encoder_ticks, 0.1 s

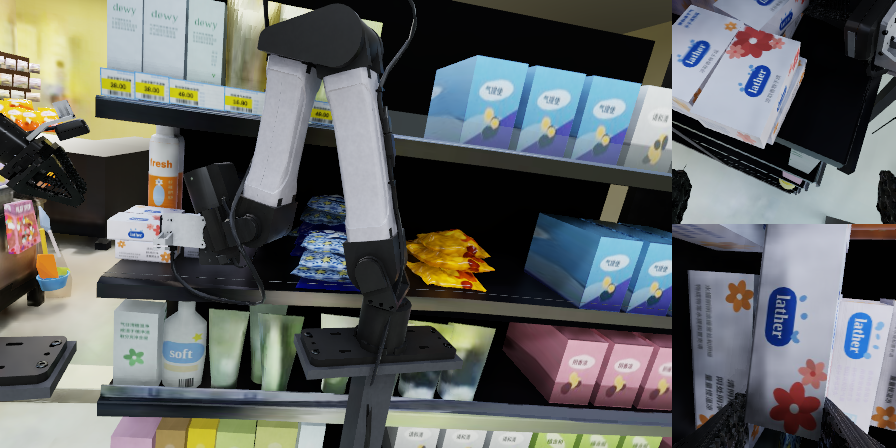R joints 51 108 25 56 47 -70, 322 -30 55, 95 1 -30, 30 1 95, 36. L joints 18 100 68 -65 49 99, 304 196 119, 14 -75 -65, -98 -20 1, 94. Camera -415 -3 282, 92 -32 -24, -29 -95 14
2633,3275,2329,2688,2583,1256,36,2257,3185,2819,1304,2607,3176,94

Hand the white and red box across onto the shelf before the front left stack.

2667,3146,2263,2632,2601,1265,26,2247,3178,2792,1310,2608,3193,94
